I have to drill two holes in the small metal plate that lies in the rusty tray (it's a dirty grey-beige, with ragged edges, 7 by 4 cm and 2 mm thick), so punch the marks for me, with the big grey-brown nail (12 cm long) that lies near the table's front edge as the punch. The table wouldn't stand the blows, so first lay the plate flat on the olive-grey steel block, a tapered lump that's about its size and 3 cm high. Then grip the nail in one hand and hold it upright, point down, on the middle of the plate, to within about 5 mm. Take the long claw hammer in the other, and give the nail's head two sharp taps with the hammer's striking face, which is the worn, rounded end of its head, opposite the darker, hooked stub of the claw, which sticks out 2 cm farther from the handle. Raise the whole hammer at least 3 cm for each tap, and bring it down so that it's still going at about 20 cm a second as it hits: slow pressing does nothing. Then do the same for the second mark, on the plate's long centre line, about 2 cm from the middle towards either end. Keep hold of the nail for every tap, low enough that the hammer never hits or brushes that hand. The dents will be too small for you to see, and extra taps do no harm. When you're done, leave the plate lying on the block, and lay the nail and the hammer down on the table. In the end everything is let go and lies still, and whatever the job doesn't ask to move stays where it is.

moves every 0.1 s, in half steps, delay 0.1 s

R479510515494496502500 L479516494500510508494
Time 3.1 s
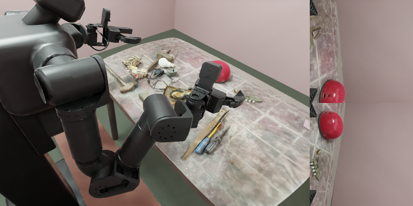C543 R565610394558527577579501439108e461638326 L481614506585527545547500412108e371643440

R459522531487494504500 L458532486502520514494
R436538549473486506490 L440546489505528524488
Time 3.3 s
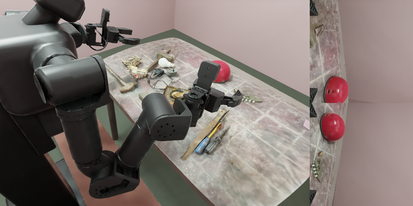C543 R563611395558528577580500440108e461638325 L480615505586529541543501410107e369643442

R418548561461478510490e570474455 L436556484506538532490e392450577
R423546557457474509486e605462466 L440554489507540536487e400436598
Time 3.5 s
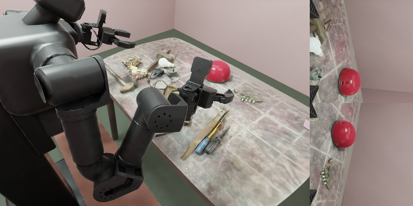C543 R555617400552540576583497445105e466636321 L473621502588537528528506404100e358639448

R436540549461470502491 L446550494507540536491
R467518529476486503495 L470526499504524520494
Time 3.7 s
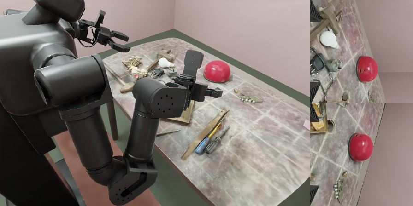C543 R547622406543553573588492454096e475633317 L468626500586548516512511401093e348632457

R471526521469490509493e639388436 L477526499504524520492
R470532520455486512494e679344449 L470536484505538530494
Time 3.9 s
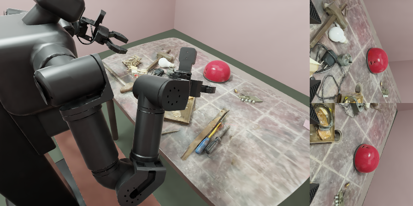C543 R543624409538556573591490460094e480630315 L465628500584552511505513401089e344628462

R455540522441478514491e702316478 L464542490507542536490
R445546517432472517493e706294510 L467542487506542534492
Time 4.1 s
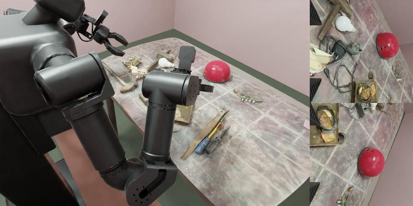C543 R542627412536561571592489463090e487625312 L462632498579561500489514402085e341621470

R449552503422470518491e694288545 L470544484506542534489
R461560489415472518493e673288574 L472546484504542534492
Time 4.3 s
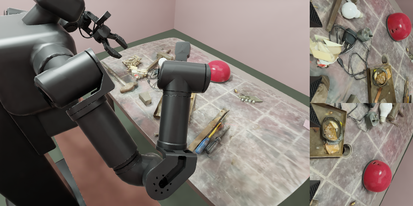C543 R535632419526571566596488475084e502614314 L458637496568572487468514406078e339609481

R480564477414474514490e641294597 L474544485504542534489
R496566472418476511493e608308613 L475544487506544534492
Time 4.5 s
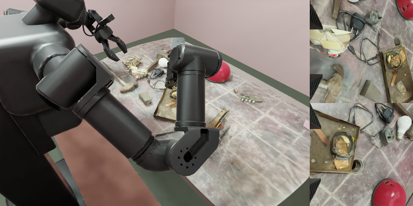C543 R530635422517580558598490485081e511605318 L456640494559578481456511411074e339602487

R503574476421476508490e577324627 L482542482505540530489
R516550476442486503493e547366592 L485532492502524520492
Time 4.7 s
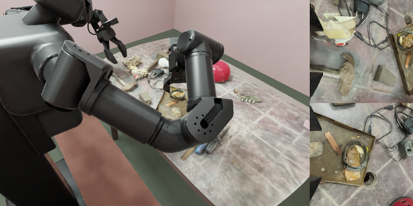C543 R526642422507592538600493497074e522589328 L453645491542586472438506422067e344590496

R514552483446484502495e528388604 L483534491505528524495
R511554496458484500500 L486540483506532525500
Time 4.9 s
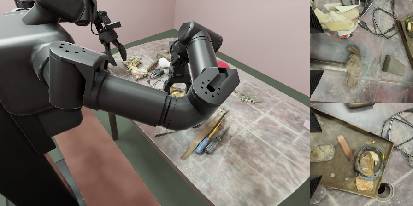C543 R525649420502598519600497504070e526578338 L451649491532590470431501428062e348586500

R499558504467482502500 L496542474503532522500
R499550502482490503500 L499538477500520513500
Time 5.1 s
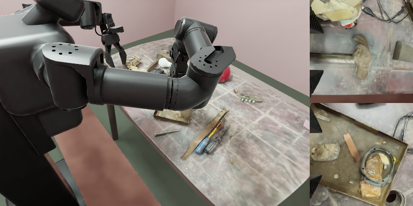C543 R526653420502600509600498510069e526573346 L449652490523592469424497435061e352590501

R501538502494496500500 L499532484500508506500
R502522499e499488504 L500518492
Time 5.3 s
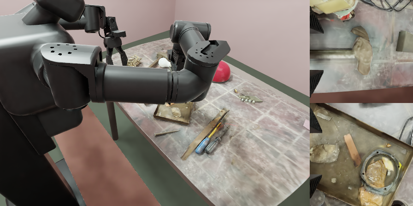C543 R526659420500600501599500514069e526572352 L449657487515594468419493441061e357595501

R495510497e501484504 L501506496
R504498499
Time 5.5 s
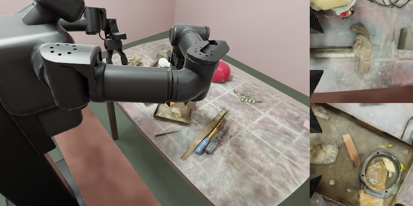C543 R525661420499600501599500514069e526571352 L449658486514594468419492442061e358596501

hold
hold
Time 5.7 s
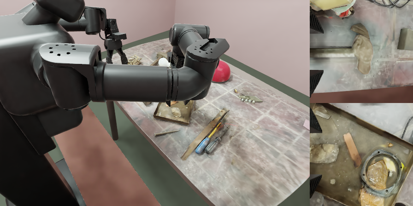C543 R525661420500600500599500514069e526571352 L449658486514594468419492442061e358596501

hold
R501512496500502500494
R499526490500504500494
R495540485498504501486
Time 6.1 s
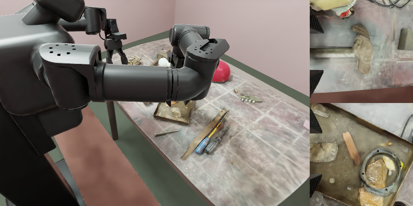C543 R526662420500600501599499513067e526571352 L449659486514594468419492442061e358596501

R495546489498504501489e500498500
R498540492498504501492e501488504
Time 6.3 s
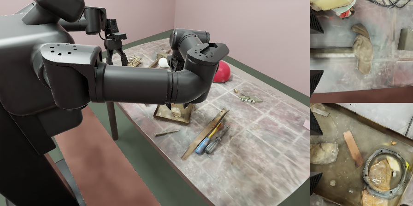C543 R525666419500600501599500512060e526572352 L449659486514594468419492442061e358596501

R506530492
R503520497
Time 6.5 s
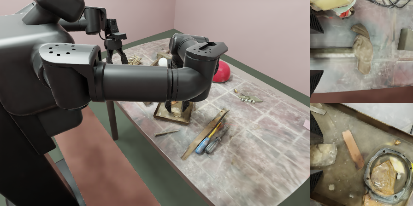C543 R525670418500600500599500511055e526572352 L449659486514594468419492442061e358596501

R498518499
R498512499501500502489e501484504
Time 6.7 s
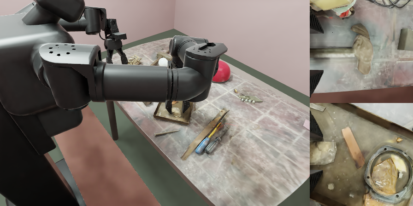C543 R526672418501600500599499511055e526572352 L449659486514594468419492442061e358596501

R498506499501500502489e501478504
R501500498499498498477
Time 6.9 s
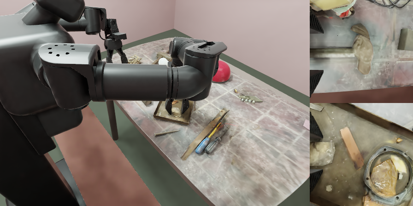C543 R525673419500600501599500510050e526570352 L449659486514594468419492442061e358596501

R497502497498498499481
R497482497498500501486
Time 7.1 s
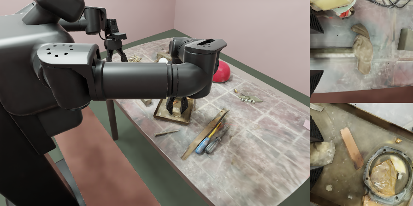C543 R525672419500600501599500511042e526569353 L449659486514594468419492442061e358596501

R497462497498500501489
R473428506502486499489e501446502
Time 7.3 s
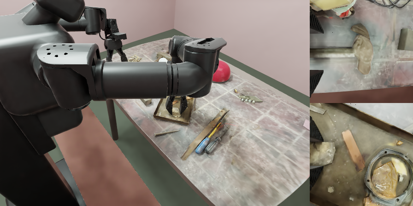C543 R524670418499600500599501511041e526568353 L449659486514594468419492442061e358596501

R446408515502472499489e498428507
R417430521501466498490
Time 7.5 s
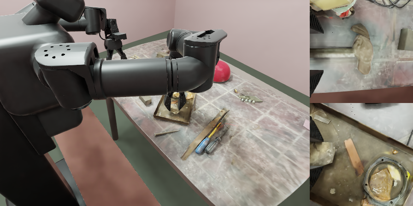C543 R522665418499600500599501514041e526564353 L449659486514594468419492442061e358596501

R394462524501466498490
R398490517498474501490
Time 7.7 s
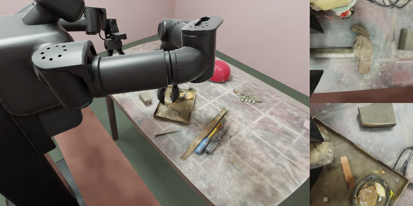C543 R511657421500600501596500529041e525558356 L449659486514594468419492442061e358596501

R419502516500484500490
R445506513500492500490e487480533
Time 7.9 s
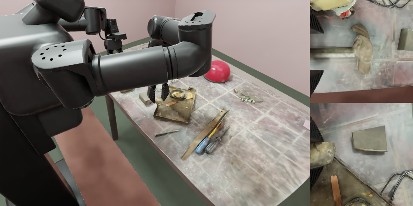C543 R503656422500600500594500535041e524557359 L449659486514594468419492442061e358596501

R462508505e489476526
R488502502
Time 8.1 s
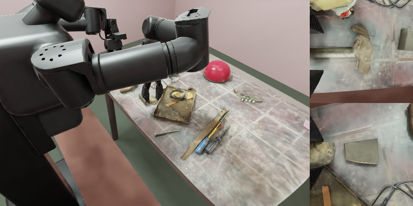C543 R497657424499600501592501538041e523556363 L449659486514594468419492442061e358596501

hold
hold
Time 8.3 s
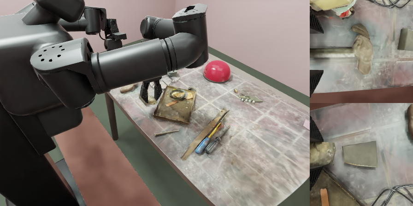C543 R495657424500600500592500539041e522554365 L449659486514594468419492442061e358596501

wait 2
R491500517
R484498536
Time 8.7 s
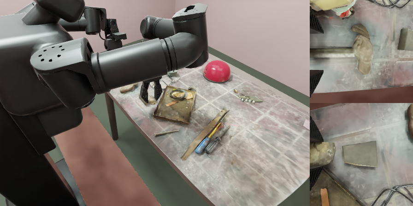C543 R495657424500600500592500539041e522554365 L449659486514594468419492442061e358596501

R479500555
R476502564
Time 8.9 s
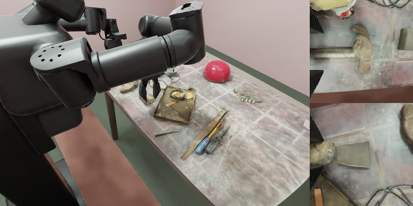C543 R493657429500600500592500539041e520554370 L449659486514594468419492442061e358596501

R473518561
R475532556
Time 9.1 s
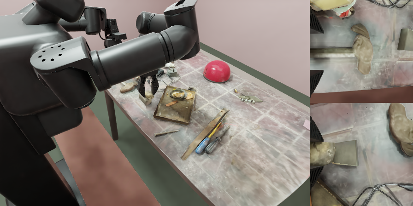C543 R491657435500600500592500539041e518554376 L449659486514594468419492442061e358596501

R484538530
R491538511
